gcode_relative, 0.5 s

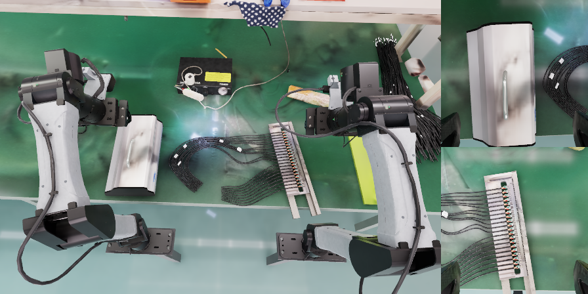R 276 -251 297, 47 2 -88, 3 -100 0, 87. L 280 321 293, 40 -5 -91, 0 -100 5, 87. Camera -100 9 865, 47 2 -89, 4 -100 0

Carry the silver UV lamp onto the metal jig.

T1 G91 G1 X-0.8 Y62.9 Z-9.4 A1.7 B-3.5 C0.0 S76.7
T2 G91 G1 X2.1 Y4.0 Z-17.5 A-3.3 B3.1 C-1.6 S76.2
